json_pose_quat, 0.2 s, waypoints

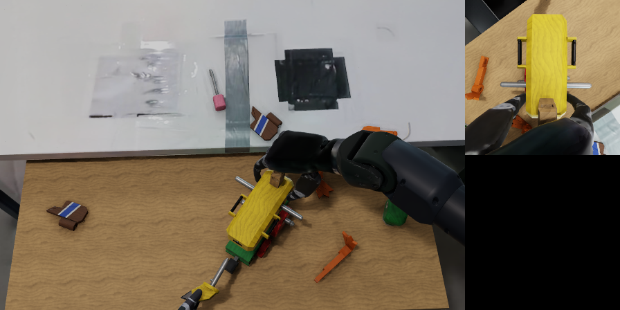R 452 -82 62, -23 13 -97, 51 86 -1, 56, tips 0 94 172, 1 166 187, -13 98 116, -31 103 119, -51 105 116. L 270 44 39, 97 -17 15, 13 -12 -98, 16, tips 37 95 172, 37 132 182, 37 94 119, 53 96 115, 70 102 112. Camera 126 -17 905, 42 2 -91, 4 -100 0
{"right": {"position": [0.452, -0.082, 0.062], "rotation": [0.128, -0.263, -0.956, -0.032], "gripper": 0.056, "thumb": [0.000, 0.094, 0.172], "index": [0.001, 0.166, 0.187], "middle": [-0.013, 0.098, 0.116], "ring": [-0.031, 0.103, 0.119], "little": [-0.051, 0.105, 0.116]}, "left": {"position": [0.270, 0.044, 0.039], "rotation": [0.457, -0.443, 0.479, -0.605], "gripper": 0.016, "thumb": [0.037, 0.095, 0.172], "index": [0.037, 0.132, 0.182], "middle": [0.037, 0.094, 0.119], "ring": [0.053, 0.096, 0.115], "little": [0.070, 0.102, 0.112]}}

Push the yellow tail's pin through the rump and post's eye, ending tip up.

{"right": {"position": [0.451, -0.082, 0.055], "rotation": [0.130, -0.262, -0.956, -0.030], "gripper": 0.010, "thumb": [0.000, 0.093, 0.172]}, "left": {"gripper": 0.000, "thumb": [0.037, 0.095, 0.173], "index": [0.037, 0.131, 0.182], "little": [0.070, 0.102, 0.111]}}
